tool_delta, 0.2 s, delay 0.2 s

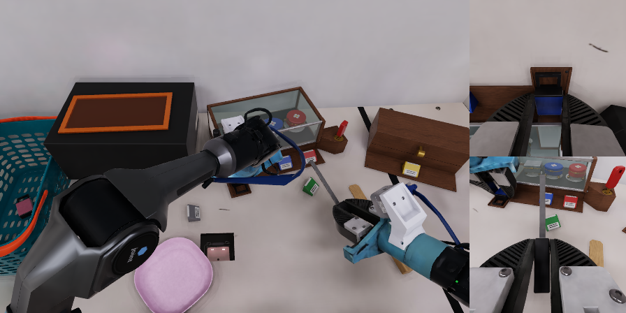R 216 532 299, -45 50 74, 86 0 51, 18. L 8 581 417, -11 92 39, -96 0 -28, 33. Camera 752, 0 77 63, 100 0 0

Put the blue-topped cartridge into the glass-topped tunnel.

R500500500500500500482 L501498501500500501519
